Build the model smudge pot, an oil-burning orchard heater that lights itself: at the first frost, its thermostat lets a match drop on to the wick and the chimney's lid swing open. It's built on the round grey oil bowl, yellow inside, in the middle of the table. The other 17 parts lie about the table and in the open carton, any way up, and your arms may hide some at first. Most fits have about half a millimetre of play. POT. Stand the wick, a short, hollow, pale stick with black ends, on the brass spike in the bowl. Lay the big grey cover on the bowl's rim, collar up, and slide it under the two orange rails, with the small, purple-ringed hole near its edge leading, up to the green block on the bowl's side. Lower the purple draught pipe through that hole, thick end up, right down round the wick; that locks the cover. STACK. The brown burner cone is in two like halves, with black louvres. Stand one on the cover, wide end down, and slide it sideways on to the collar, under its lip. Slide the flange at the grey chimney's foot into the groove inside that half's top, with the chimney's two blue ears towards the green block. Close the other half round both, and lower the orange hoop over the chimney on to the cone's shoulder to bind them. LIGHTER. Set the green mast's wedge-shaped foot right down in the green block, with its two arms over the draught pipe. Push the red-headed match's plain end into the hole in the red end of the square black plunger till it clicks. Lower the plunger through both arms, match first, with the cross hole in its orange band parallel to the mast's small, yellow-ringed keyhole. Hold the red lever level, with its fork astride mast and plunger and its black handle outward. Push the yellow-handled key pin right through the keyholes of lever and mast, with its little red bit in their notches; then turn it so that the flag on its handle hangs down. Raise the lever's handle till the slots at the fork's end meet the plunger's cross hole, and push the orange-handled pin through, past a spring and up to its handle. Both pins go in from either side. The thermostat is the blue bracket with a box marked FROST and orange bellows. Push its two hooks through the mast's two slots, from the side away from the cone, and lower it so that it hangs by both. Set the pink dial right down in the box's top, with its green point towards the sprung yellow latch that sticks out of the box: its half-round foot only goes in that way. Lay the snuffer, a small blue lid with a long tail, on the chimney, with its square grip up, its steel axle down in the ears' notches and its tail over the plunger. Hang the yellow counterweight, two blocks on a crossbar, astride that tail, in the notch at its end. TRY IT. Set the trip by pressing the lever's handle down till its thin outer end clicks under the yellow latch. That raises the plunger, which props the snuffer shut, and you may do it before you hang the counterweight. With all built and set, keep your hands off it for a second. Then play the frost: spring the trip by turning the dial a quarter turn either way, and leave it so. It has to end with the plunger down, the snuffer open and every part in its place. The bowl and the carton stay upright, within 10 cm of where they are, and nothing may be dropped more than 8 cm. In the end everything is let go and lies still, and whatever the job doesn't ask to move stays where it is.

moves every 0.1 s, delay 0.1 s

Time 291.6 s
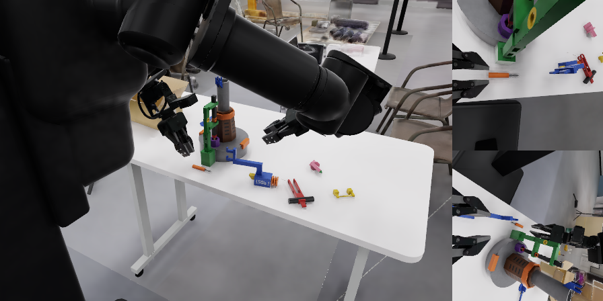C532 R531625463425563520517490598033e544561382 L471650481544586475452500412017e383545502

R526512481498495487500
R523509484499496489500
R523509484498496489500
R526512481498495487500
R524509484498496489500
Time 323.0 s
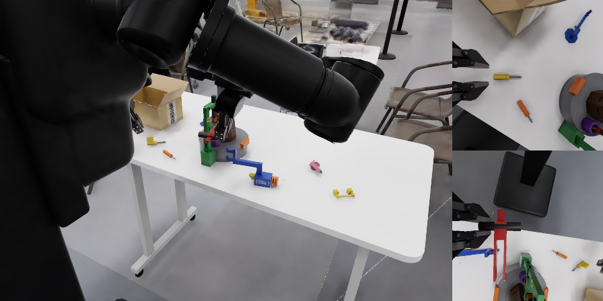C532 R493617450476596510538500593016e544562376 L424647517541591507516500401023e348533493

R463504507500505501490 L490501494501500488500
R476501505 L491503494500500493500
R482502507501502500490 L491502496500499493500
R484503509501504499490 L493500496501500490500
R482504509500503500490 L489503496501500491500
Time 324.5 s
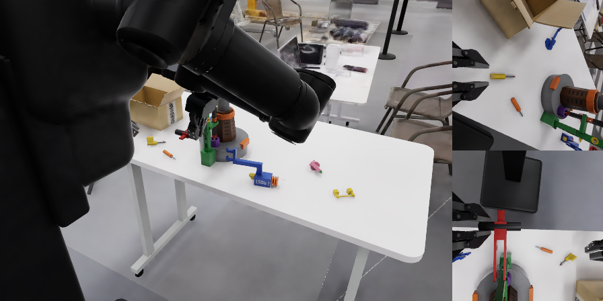C532 R478620458476596513547500588016e533571391 L421649516570570511516500401023e342539487

Re496505498 L499502498
R498501499 L499502498
L499501498
L499501498
hold
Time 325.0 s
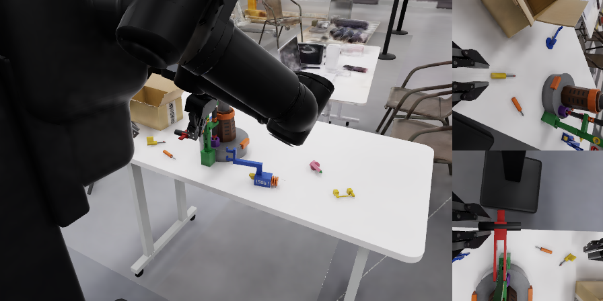C532 R478620458476596513547500588016e533572391 L421649516570570511516500401023e342539487

hold
hold
hold
L503504500
L507509500
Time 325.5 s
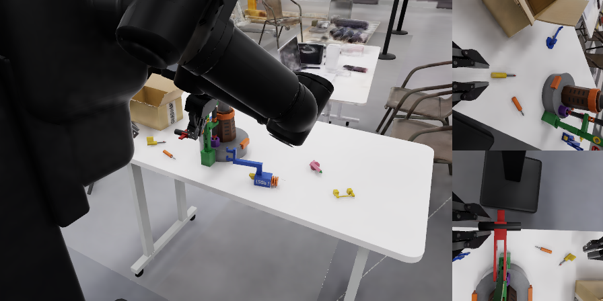C532 R478620458476596513547500589016e533572391 L421650516570570511516499401023e343540488

L512513501
L515515502
L514513503
L512511502
L509508502
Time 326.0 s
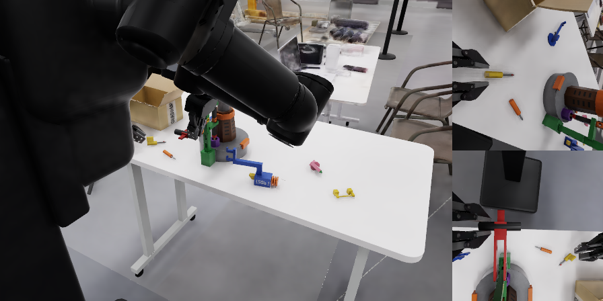C532 R478620458476596513547500589016e533572391 L427656516570571511516499401023e349544491

L507506501
L504503502
L503502501
L502500502500500499477
L502499501500500499477
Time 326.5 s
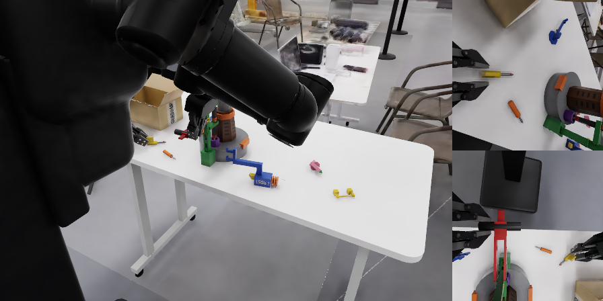C532 R478620458476596513547500589016e533572391 L429658516570570511516499401014e352546492

L501499501500500500487
hold
hold
hold
L501496501
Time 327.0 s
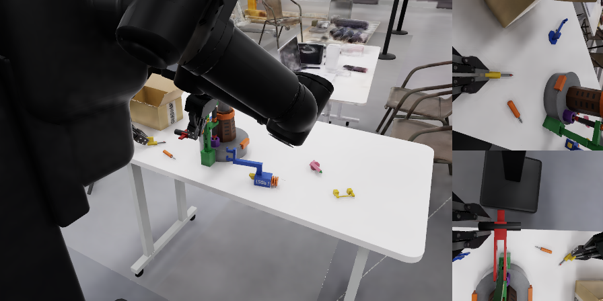C532 R478620458476596513547500589016e533572391 L429658516570571511516499401005e351545492

L501493501
L501485501
L500479500
L500485501
L500494501
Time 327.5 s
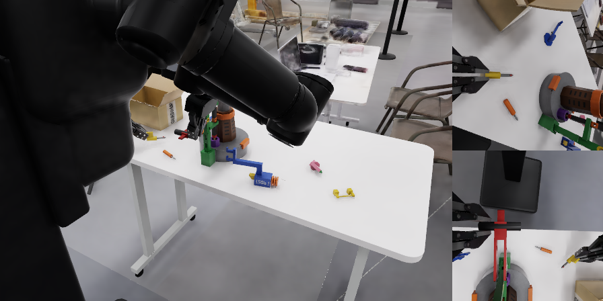C532 R478620458476596513547500589016e533572391 L429651517570570511516499401005e349542491

hold
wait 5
L503498498503501499496
L506496497507502498496
L509492494512504497496
L511491491515505497496
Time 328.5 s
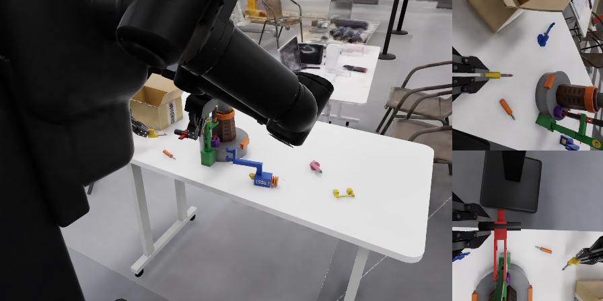C532 R478620458476596513547500589016e533572391 L431649516572567516512510401006e348542491

L512489490516505497496
L513489490517505497496
L513489490517505497496
L513490489516506497496
L512490489516506497496
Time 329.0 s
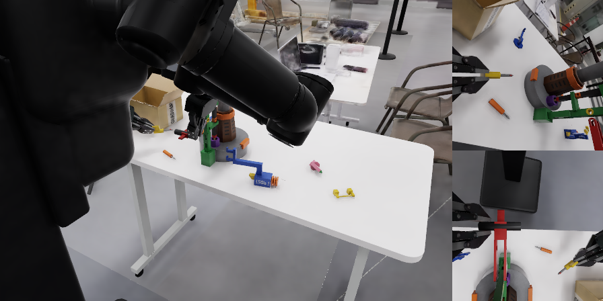C532 R478620458476596513547500589016e533572391 L438643512578556528504540408006e348542491

L512490490516506497496
L513490490516506497496
L513490490516505497496
L513490489516505497496
L513490489516506498496
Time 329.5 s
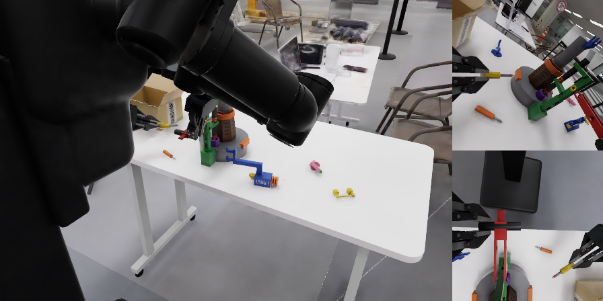C532 R478620458476596513547500589016e533572391 L445636508585540535498569427006e352544493

L513490489517506498496
L514489490517506497496
L514489489516506497496
L513490489516506497496
L513490489516506497496
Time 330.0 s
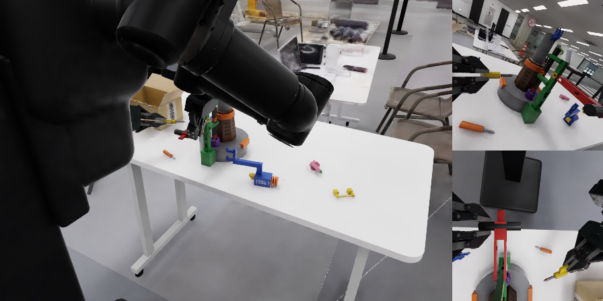C532 R478620458476596513547500589016e533572391 L451630504590525537496587450006e356546494

L513490489516506497496
L513489489517506497496
L513490489517506497496
L513490488516506497496
L513490488516506497496
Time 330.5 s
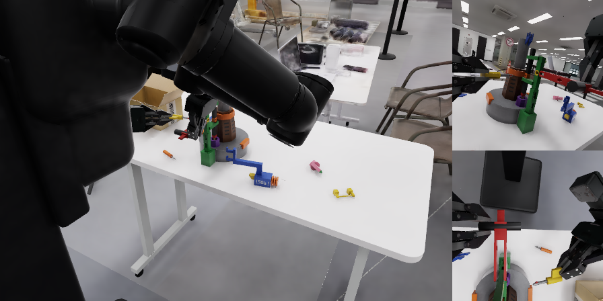C532 R478620458476596513547500589016e533572391 L458624500594509532497598480006e361548496

L513492489512504497496
L512496491507503498496
L510497492505503499496
L508496494504502499496
L505498496
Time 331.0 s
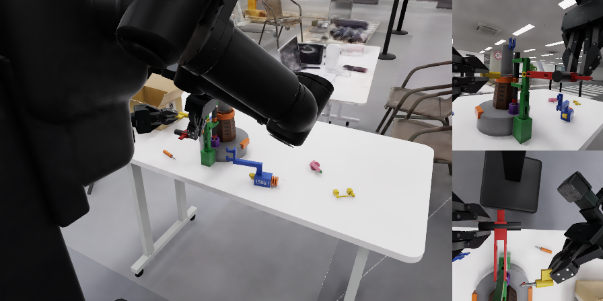C532 R478620458476596513547500589016e533572391 L463621496596502528499600496006e366550497

L505499495501501499496
L506499496
L507499495501500499496
L507499495
L505500496
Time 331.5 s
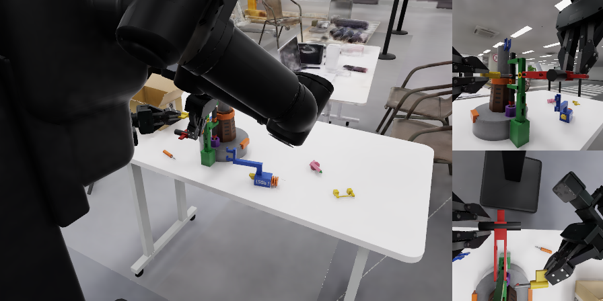C532 R478620458476596513547500589016e533572391 L465621494596501528500600498006e368551498

L502500498
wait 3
R500501501500501500490
R500501501499502500490
R501500502
R502500504
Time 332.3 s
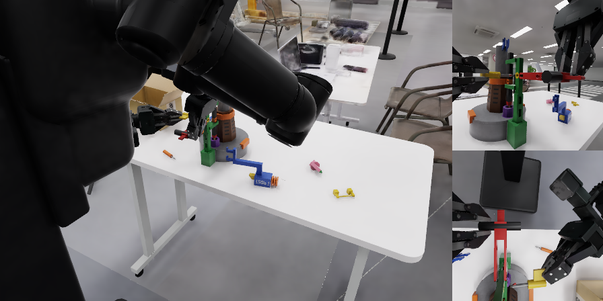C532 R478620458476596512548500588016e532572391 L466621494596501527500600497006e369552498

R503500505
R502499505
R502499505e496505498
R503499505e496506497
R501502502
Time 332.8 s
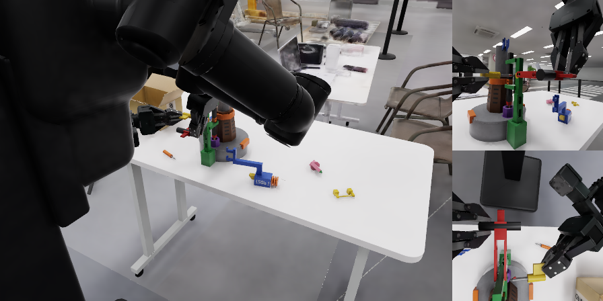C532 R479620460477596512548500588016e531573392 L466621494596500527500600497006e369552497

hold
hold
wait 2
R501500502
R502500503
R502500504
